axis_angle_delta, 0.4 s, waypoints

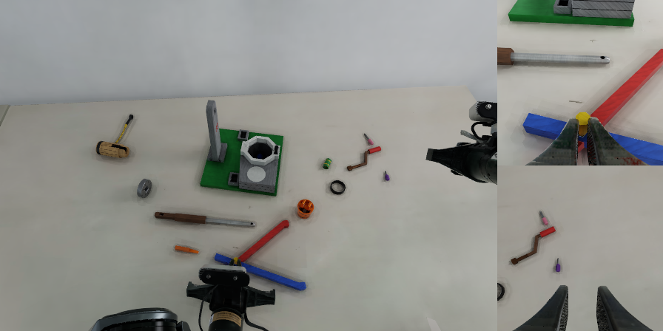R 332 -378 223, 66 -14 -74, -22 -97 -1, 23. L 211 43 32, 86 -12 -50, -14 -99 -1, 9. Camera -2 27 714, 56 -3 -83, -5 -100 0

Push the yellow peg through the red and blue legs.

right position: 0.0 0.0 0.0; rotation: 0.68 0.20 0.71 0.1; gripper: 2.4
left position: 0.1 -0.1 -0.8; rotation: -0.99 0.07 -0.08 0.3; gripper: 0.0
